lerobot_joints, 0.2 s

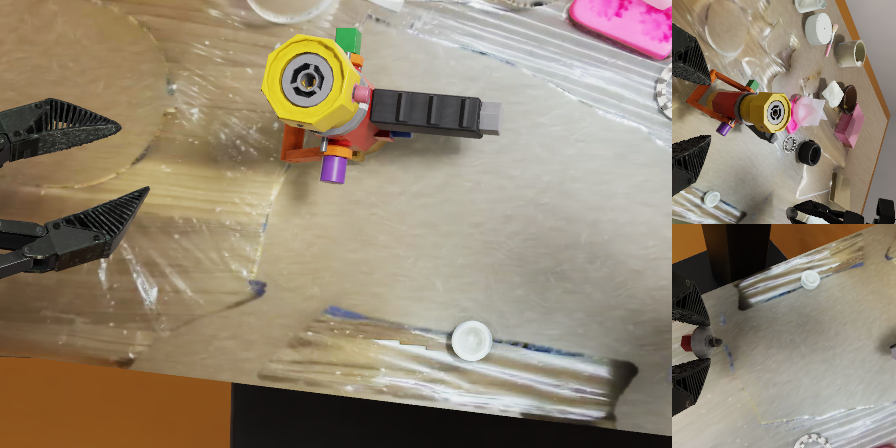R joints -101 -81 153 -120 -58 27 19, 161 -290 84, -14 42 -90, 78 -52 -36, 31. L joints -97 88 -151 -136 48 1 2, 247 118 200, 34 -72 -61, -86 -50 10, 49. Camera 146 -210 901, 8 25 -96, 2 -97 -25
{"right_j1.pos": -100.9, "right_j2.pos": -81.1, "right_j3.pos": 152.6, "right_j4.pos": -119.9, "right_j5.pos": -58.2, "right_j6.pos": 26.9, "right_j7.pos": 19.3, "right_grip.pos": 33, "left_j1.pos": -97.2, "left_j2.pos": 87.5, "left_j3.pos": -151.2, "left_j4.pos": -136.3, "left_j5.pos": 48.0, "left_j6.pos": 1.3, "left_j7.pos": 2.0, "left_grip.pos": 51}

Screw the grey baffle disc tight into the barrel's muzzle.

{"right_j1.pos": -100.0, "right_j2.pos": -81.1, "right_j3.pos": 151.7, "right_j4.pos": -118.9, "right_j5.pos": -63.2, "right_j6.pos": 24.8, "right_j7.pos": 19.7, "right_grip.pos": 0, "left_j1.pos": -92.2, "left_j2.pos": 84.6, "left_j3.pos": -154.0, "left_j4.pos": -132.3, "left_j5.pos": 46.9, "left_j6.pos": -9.2, "left_j7.pos": 5.2, "left_grip.pos": 45}
